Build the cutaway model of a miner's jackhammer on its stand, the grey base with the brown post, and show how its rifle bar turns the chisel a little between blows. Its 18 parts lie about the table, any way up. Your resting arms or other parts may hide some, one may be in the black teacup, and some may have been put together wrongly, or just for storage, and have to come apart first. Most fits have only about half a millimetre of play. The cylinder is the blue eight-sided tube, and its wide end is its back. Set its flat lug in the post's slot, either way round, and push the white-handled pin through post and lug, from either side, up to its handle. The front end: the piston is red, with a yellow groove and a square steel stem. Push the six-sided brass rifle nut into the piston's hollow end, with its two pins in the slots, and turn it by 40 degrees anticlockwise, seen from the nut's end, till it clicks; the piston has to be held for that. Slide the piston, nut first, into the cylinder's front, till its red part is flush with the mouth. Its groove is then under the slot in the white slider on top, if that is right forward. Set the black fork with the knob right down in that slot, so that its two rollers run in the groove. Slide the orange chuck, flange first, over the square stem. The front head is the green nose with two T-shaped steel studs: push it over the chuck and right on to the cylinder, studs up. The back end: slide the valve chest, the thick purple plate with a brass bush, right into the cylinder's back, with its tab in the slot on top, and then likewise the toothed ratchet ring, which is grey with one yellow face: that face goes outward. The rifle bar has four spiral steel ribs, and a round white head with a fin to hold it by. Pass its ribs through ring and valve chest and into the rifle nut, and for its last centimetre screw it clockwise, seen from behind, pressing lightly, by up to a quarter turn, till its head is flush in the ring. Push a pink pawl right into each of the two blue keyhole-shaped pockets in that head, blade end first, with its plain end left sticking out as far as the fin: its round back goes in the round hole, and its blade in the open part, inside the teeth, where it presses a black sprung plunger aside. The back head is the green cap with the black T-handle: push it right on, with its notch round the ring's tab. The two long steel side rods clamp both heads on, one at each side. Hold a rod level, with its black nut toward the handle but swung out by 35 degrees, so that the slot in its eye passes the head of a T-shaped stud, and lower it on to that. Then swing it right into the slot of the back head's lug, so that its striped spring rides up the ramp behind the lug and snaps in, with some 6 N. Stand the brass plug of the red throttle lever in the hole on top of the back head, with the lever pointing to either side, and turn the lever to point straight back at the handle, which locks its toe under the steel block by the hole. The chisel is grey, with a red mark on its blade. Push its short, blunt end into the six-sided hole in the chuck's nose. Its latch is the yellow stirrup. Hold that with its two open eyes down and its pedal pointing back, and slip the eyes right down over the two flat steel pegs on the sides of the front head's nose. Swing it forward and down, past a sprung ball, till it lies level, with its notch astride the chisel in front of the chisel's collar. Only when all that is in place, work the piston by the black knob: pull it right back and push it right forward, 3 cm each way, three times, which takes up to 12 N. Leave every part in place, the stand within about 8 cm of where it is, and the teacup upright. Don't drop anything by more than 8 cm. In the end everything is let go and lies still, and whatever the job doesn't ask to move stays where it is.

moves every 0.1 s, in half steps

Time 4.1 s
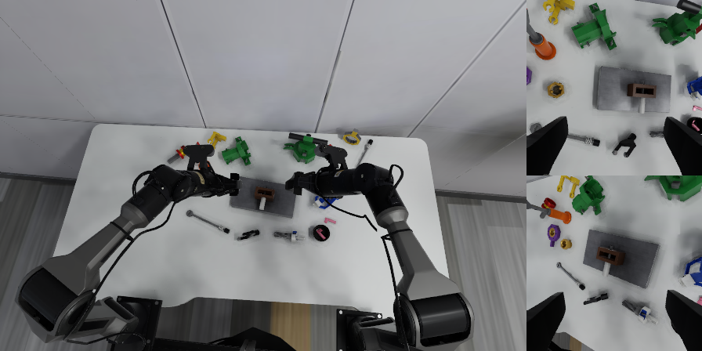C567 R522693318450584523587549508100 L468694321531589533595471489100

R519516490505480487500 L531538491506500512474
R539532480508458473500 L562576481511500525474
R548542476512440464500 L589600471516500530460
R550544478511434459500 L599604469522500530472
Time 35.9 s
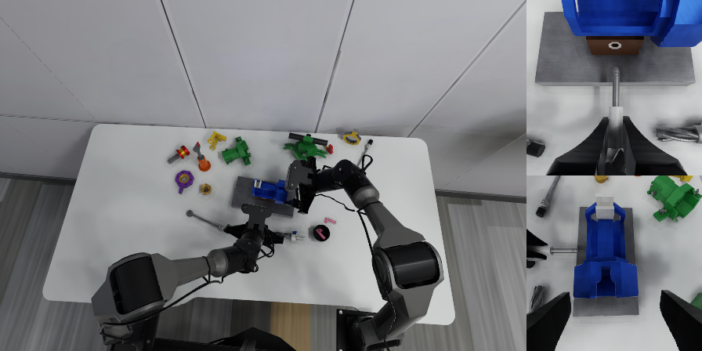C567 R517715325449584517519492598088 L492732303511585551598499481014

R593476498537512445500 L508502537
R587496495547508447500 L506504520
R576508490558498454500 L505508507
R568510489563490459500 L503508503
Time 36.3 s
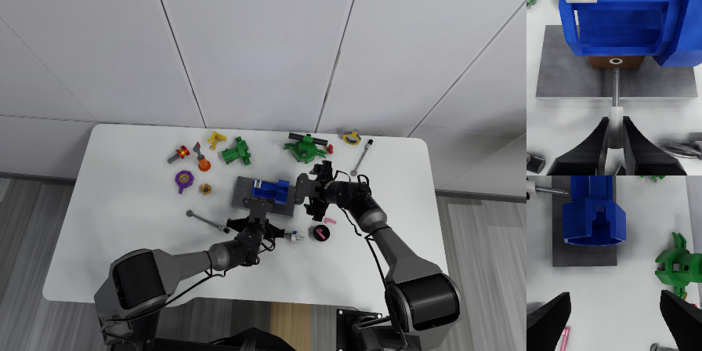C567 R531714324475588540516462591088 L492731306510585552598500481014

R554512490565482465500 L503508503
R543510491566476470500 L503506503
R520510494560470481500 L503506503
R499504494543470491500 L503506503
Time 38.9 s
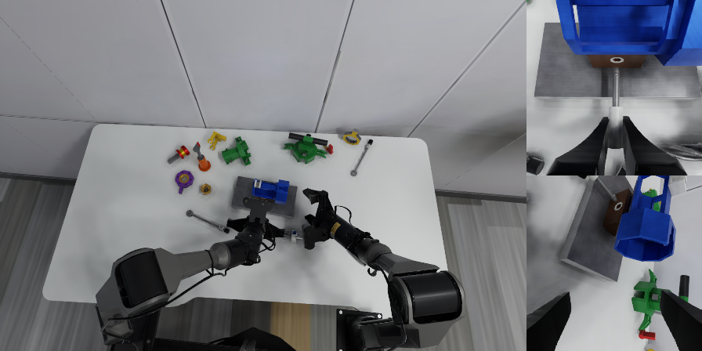C567 R528722316452558566488421561088 L492732306510585552598500482014

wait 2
L502498502511498498490
L503498505517498498490
L501500504523496497490
L500504500525498499490
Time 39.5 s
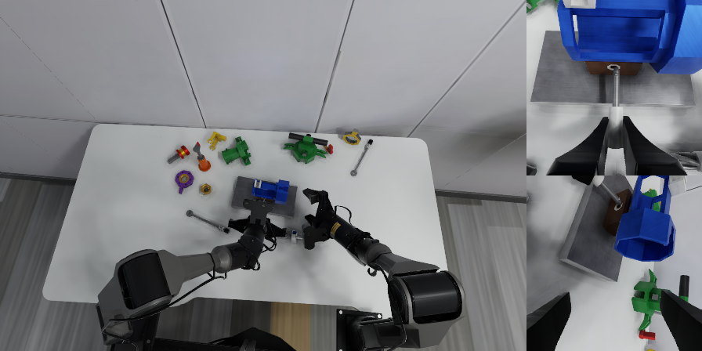C567 R528722316452558566488421561088 L494732308512580558599498483014

L495504503518498502490
L492502508512500503490
L492500508507500504490
L490500508505500505490
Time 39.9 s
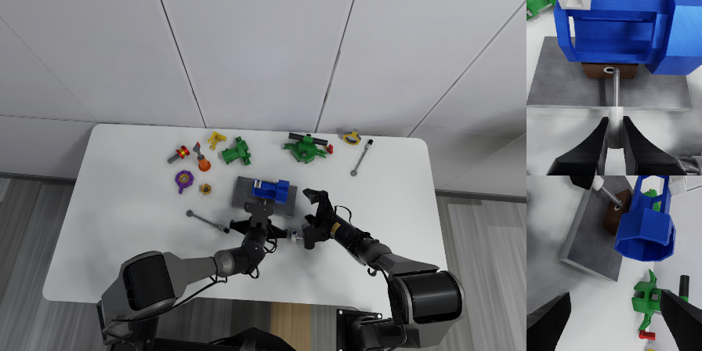C567 R528722316452558566488421561088 L495732308513577563598498483014

L488502506
L489500504
L491498504
L491498504
L491498504
L491498504
L491498504
L491498504
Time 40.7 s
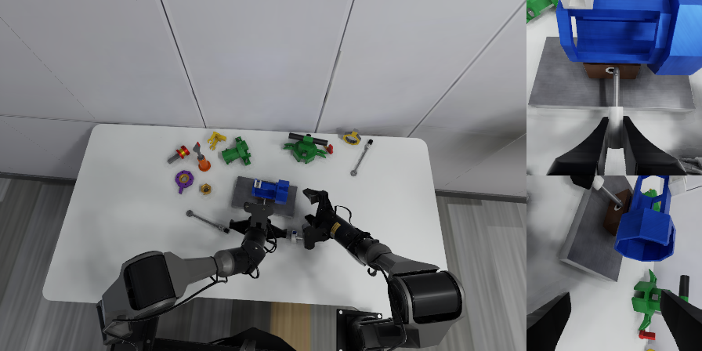C567 R528722316452558566488421561088 L494732309512577563599499483014

L493500503
L496500501
hold
hold
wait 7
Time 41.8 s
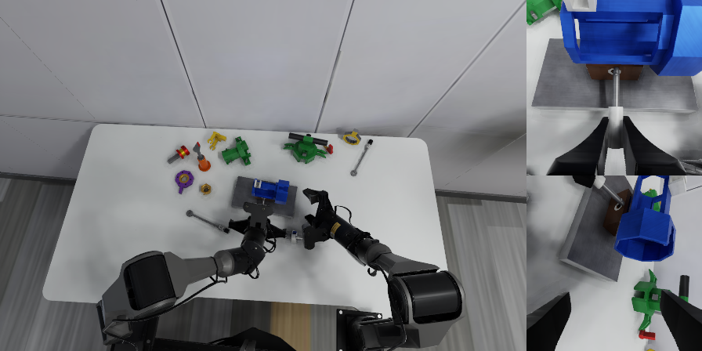C567 R528722316452558566488421561088 L494732309511576564599500483014

hold
L500502502
L499502506
L500502508
L502502511
L502502517
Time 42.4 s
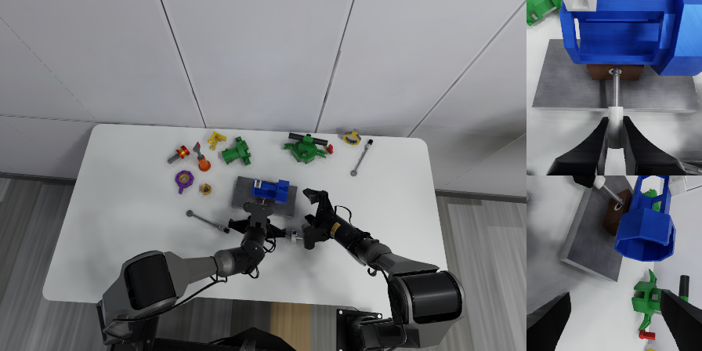C567 R528722316452558566488421561088 L493732309511576564598501483014

L503500521
L505498522
L500500500500500500490
L500500500
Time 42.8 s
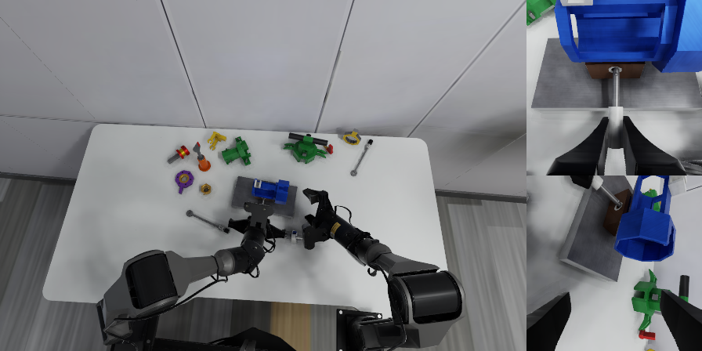C567 R528722316452558566488421561088 L493733309510577563598503481014

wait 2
L500498498
L499498494
L500498492
L498498489
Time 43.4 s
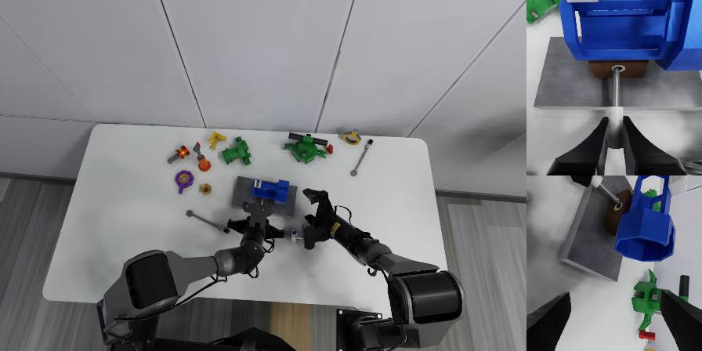C567 R528722316452558566488421561088 L492734309509577563598503482014

L502496490
L504496493
L505494495
L505492497
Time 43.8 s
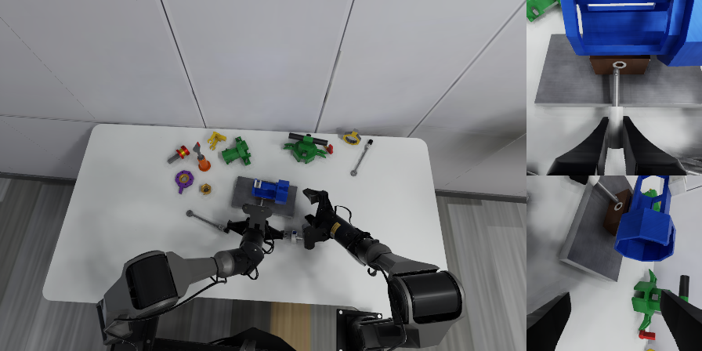C567 R528722316452558566488421561088 L492734308509577563598503482014

L505492497
L505492497
L505492497
L505494497
L505494497
L505494497
L502496498
L502496498
L502496498
L502496498
L502496498
L502496498
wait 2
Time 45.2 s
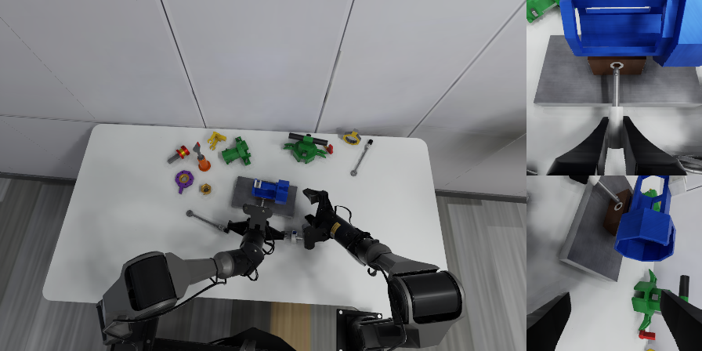C567 R528722316452558566488421561088 L493733308510577564598502482014

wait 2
L502498500489500502490
L502496500479498501490
L506492499471498502490
L510490500467496499490
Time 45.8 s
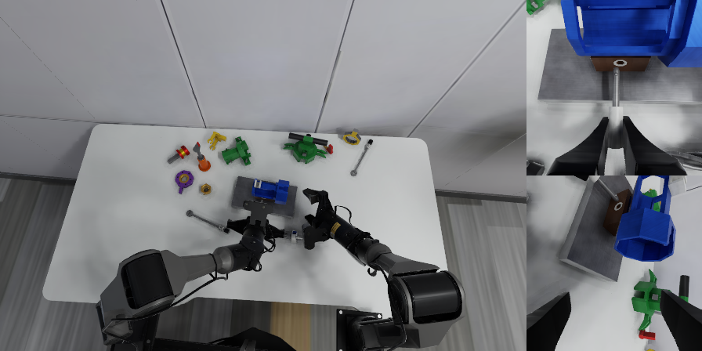C567 R528722316452558566488421561088 L492733307507583556599503484014

L512492501476500497490
L512496501486502497490
L509498504
L508496508
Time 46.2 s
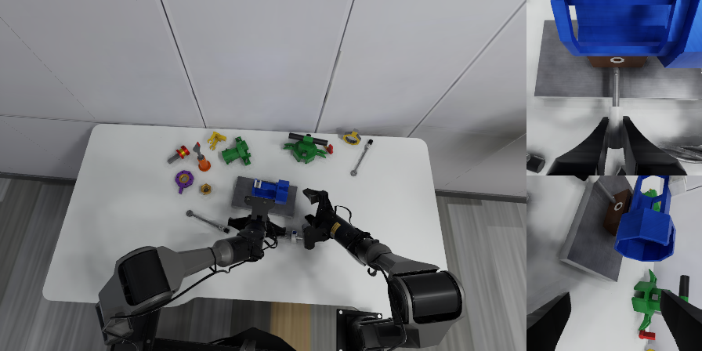C567 R528722316452558566488421561088 L492732307507587549598502483014

L508496510
L508496510
L508496508
L508498508
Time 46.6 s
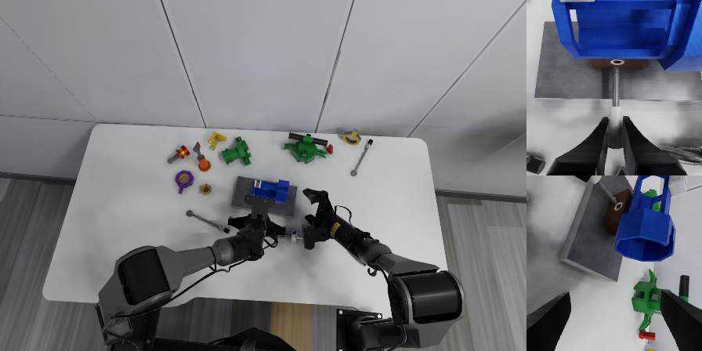C567 R528722316452558566488421561088 L493732307507587549599502483014

L509498506
L509498506
L509498506
L507498506
L507498506
L505500505
L505500505
L505500505
